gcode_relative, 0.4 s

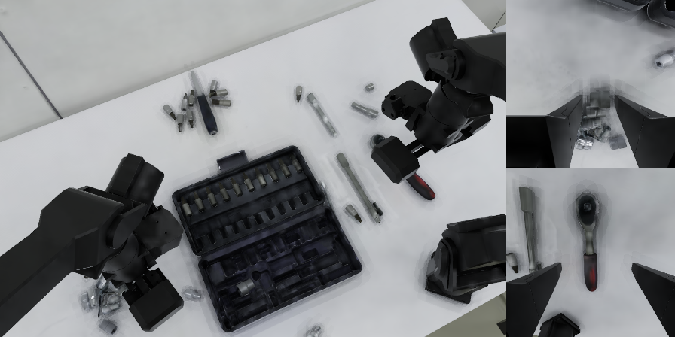R 181 -358 45, -3 0 -100, 14 -99 0, 86. L 203 119 18, -1 2 -100, -97 -24 0, 38. Camera -5 26 703, 39 -18 -90, -43 -90 0

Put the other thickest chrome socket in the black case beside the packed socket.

T2 G91 G1 X0.8 Y-0.2 Z-2.0 A0.0 B-0.2 C0.1 S0.0
